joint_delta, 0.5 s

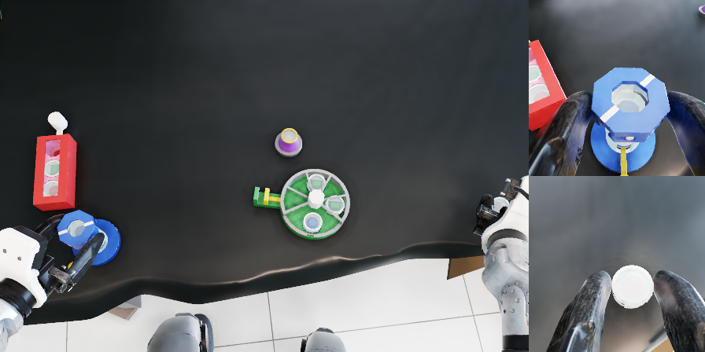R joints -9 -46 0 8 57 37 -22, 325 -332 46, 71 -26 -65, -35 -94 -1, 27. L joints 32 56 -2 -5 -47 -10 -19, 223 260 82, 84 -31 -44, -33 -94 1, 47. Camera 91 -8 723, 35 3 -94, 9 -100 0

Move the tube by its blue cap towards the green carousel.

R463521526543480485503473 L513538511423486541524455
